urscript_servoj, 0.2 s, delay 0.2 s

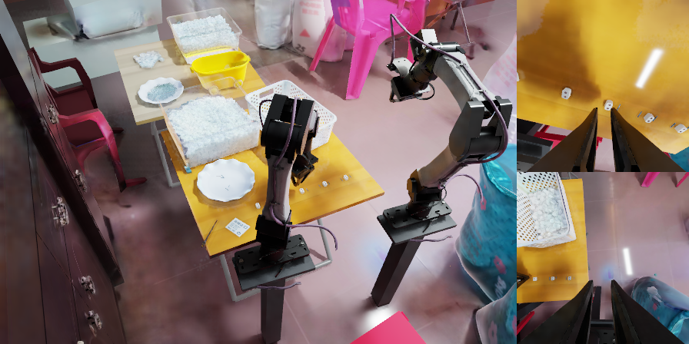R joints -12 68 72 -65 -7 -12, 274 -268 259, 48 2 -87, 3 -100 -1, 23. L joints -37 101 58 -49 0 -61, 226 62 45, -3 2 -100, 42 -91 -3, 17. Camera -559 448 991, 66 -21 -72, -31 -95 -1
servoj([-0.2036, 1.1915, 1.2545, -1.1429, -0.1176, -0.2070]) # right
rq_move(189) # right
servoj([-0.6382, 1.7558, 1.0059, -0.8512, 0.0002, -1.0678]) # left
rq_move(208) # left

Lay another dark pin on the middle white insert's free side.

servoj([-0.4516, 1.6742, 1.0011, -0.9073, 0.0072, -1.2554]) # left
